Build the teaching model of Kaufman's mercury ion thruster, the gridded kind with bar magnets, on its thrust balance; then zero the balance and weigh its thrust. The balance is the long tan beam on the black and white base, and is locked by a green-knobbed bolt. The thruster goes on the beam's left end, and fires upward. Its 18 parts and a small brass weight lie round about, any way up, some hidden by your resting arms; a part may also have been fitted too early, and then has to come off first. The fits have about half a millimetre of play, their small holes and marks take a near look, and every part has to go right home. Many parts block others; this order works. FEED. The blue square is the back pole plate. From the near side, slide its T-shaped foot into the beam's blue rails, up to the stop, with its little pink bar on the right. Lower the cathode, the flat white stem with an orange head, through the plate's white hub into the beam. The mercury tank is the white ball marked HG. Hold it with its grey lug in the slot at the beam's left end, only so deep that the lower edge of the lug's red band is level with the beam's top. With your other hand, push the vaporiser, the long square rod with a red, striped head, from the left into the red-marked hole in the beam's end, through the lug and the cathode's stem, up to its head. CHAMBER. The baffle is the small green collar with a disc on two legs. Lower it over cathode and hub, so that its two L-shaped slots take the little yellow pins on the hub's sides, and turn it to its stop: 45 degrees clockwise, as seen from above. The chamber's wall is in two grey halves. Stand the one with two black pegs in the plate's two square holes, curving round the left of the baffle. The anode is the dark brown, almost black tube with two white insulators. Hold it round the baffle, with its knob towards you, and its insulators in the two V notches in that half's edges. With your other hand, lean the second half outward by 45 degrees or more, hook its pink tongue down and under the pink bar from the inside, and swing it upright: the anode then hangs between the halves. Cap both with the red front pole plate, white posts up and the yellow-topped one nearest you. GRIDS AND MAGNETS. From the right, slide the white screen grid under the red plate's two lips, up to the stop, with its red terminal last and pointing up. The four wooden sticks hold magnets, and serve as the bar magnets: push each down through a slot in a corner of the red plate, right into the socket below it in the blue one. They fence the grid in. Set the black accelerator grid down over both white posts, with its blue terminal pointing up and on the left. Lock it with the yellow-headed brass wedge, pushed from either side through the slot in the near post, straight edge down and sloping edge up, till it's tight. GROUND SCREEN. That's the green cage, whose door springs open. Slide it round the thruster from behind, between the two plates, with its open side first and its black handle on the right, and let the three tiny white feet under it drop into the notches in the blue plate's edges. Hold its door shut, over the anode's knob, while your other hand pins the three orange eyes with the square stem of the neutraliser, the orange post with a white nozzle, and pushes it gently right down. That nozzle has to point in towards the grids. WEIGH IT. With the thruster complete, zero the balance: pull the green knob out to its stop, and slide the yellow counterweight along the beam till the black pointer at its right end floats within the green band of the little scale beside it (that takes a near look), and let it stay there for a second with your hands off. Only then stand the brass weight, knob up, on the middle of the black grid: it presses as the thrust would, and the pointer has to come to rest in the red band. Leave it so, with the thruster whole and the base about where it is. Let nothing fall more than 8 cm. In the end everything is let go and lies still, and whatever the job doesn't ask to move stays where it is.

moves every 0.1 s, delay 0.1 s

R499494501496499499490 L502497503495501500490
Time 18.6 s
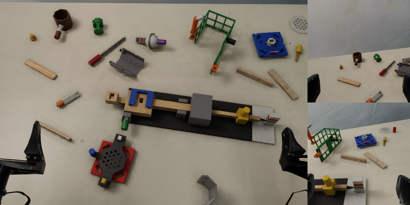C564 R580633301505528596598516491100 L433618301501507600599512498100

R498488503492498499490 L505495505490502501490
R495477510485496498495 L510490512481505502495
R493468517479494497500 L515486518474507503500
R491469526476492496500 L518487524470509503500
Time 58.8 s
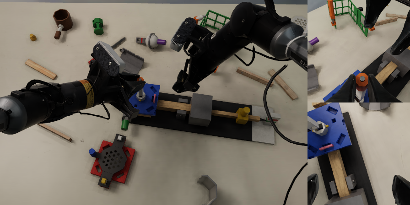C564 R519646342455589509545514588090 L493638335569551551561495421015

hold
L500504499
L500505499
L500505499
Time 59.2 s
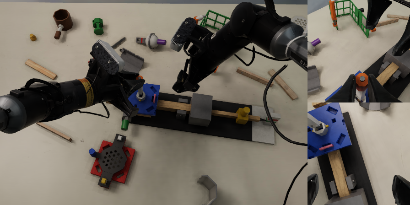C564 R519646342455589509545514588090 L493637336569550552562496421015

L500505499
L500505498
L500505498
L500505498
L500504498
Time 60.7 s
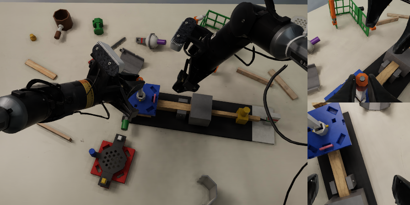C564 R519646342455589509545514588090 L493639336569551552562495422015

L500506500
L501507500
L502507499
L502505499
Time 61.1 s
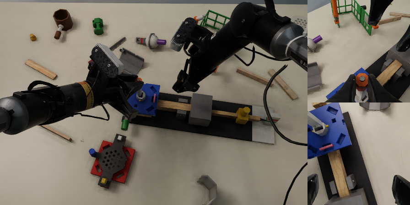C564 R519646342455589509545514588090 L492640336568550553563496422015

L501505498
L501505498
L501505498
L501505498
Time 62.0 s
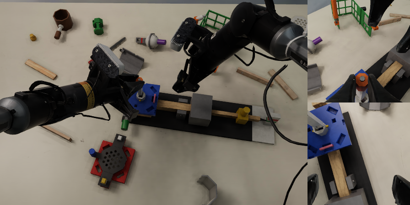C564 R519646342455589509545514588090 L493640336569549553563497422015

L500504498
L500504498
L500503499
L499503499
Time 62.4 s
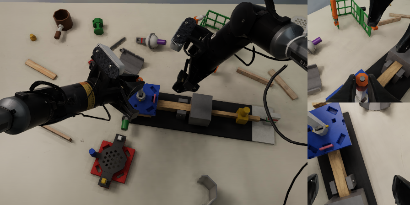C564 R519646342455589509545514588090 L493640336569549553562497422015

L499503499
L499503499
L499503499
L499503499
L499502499
L499502499
L499502499
L499502500
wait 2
L499500502
L499498504500500501490
L500498502
L500498500
L499498499
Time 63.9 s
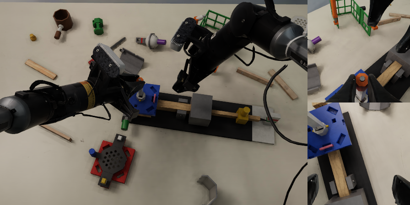C564 R519646342455589509545514588090 L493640336569550553562496422015

L500498497
L500498497
L500499496
L500501498
L499502500
hold
L499502500
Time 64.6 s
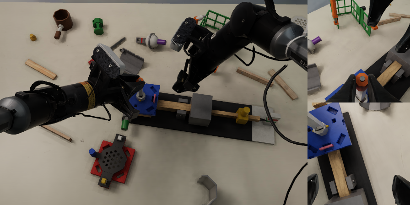C564 R519646342455589509545514588090 L493640336569550553562497422015

L499502500
L499503499
L498503500
L499502500
L499502500
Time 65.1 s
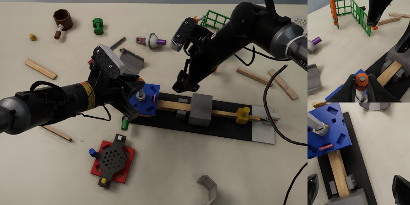C564 R519646342455589509545514588090 L493640336569550553562497422015

L498502500
L499502500
L499502500
L499502500
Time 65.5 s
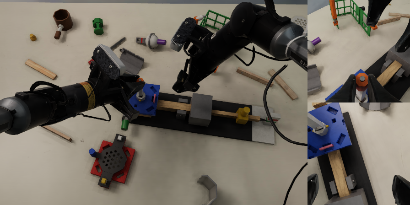C564 R519646342455589509545514588090 L493640336569550553562498421015

L499502500
L499502500
L499497500
L499492500
L500490500
L500488501
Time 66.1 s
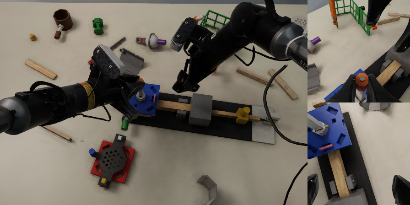C564 R519646342455589509545514588090 L493641335568551552562497422015

L501485503
L501483505504500498490
L501482507505500497490
L501483507505499497490
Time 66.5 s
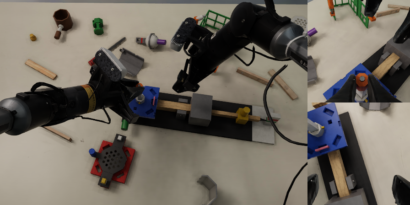C564 R519646342455589509545514588090 L492643334567555550562496421015

L501483507505499497490
L501483507505499497490
L501482507505500497490
L501482507505500497490
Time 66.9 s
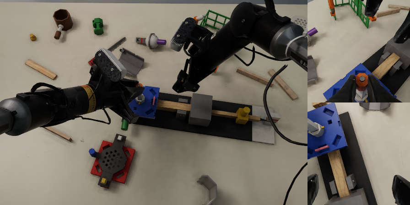C564 R519646342455589509545514588090 L492643334567554550562496422015

L502482507505500497490
L502482507505500497490
L502483507505500497490
L502484506504500497490
L502485505504500498490
L502487505503500498490
L502490504502500498490
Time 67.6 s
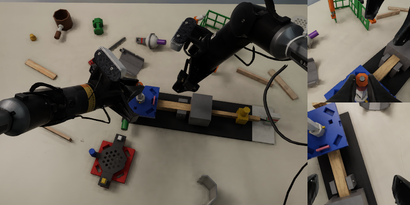C564 R519646342455589509545514588090 L492641335568553551562497422015

L502495502
L502499500
hold
hold
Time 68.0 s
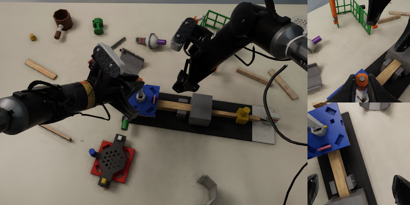C564 R519646342455589509545514588090 L493639336568551552562498422015

hold
hold
L500498498500501502490
L500495496500501504490
L499496497500500503490
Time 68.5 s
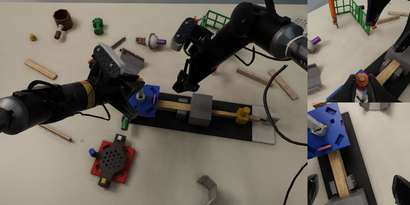C564 R519646342455589509545514588090 L493639335568551552561498421015

L499500498
L500503499
L500505499
L499505499
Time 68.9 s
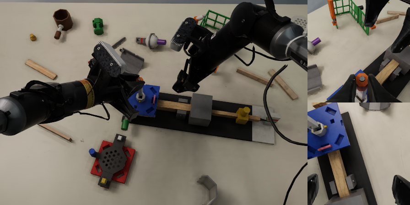C564 R519646342455589509545514588090 L493638335568552552561499421015

L499505499
L499506499
L499506499
L499506498
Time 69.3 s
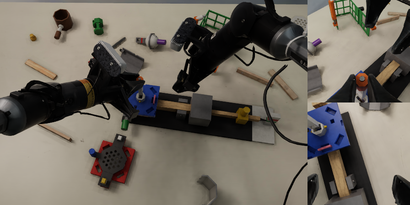C564 R519646342455589509545514588090 L493637335568552552561499421015

L499506498
L499505498
L499505498
L499504499
L500503499
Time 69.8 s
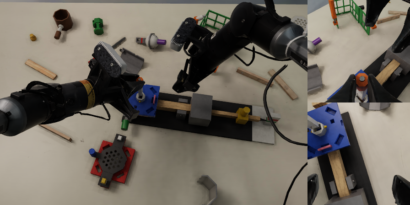C564 R519646342455589509545514588090 L493638335567552552562500421015

hold
hold
hold
hold
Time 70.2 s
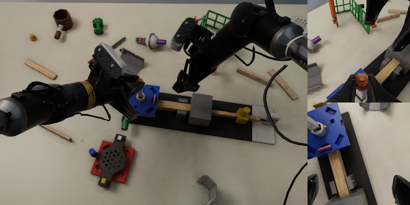C564 R519646342455589509545514588090 L493639335567553552562499421015

hold
L500502500
L500504499500501501490
L500505499
L500505500
L501505500
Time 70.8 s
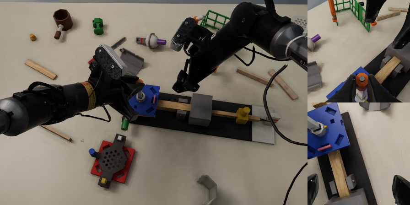C564 R519646342455589509545514588090 L493640335567554552561500421015

L501505500
L501504499
L500502499
hold
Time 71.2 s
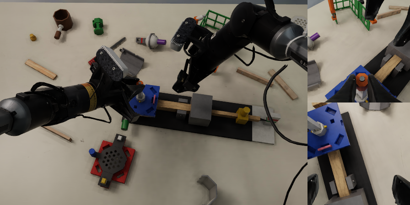C564 R519646342455589509545514588090 L493641335567554552561500421015

hold
hold
L500503501
L500506501
L500511502
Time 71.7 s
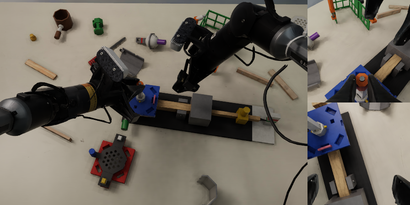C564 R519646342455589509545514588090 L493642335567554551561500421015

L500512503
L500511504
L500508504
L501504503
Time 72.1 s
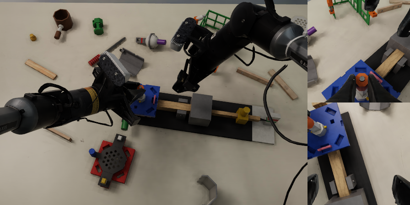C564 R519646342455589509545514588090 L493647335567555551561500420015

L501501502
L500500502
L500503502
L500504502
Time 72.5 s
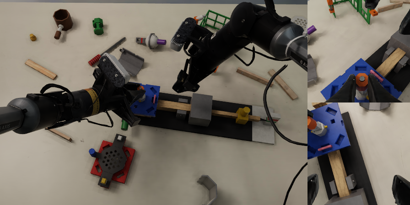C564 R519646342455589509545514588090 L493648335567554551561500420015

L500506502
L499505502
L499503501
hold
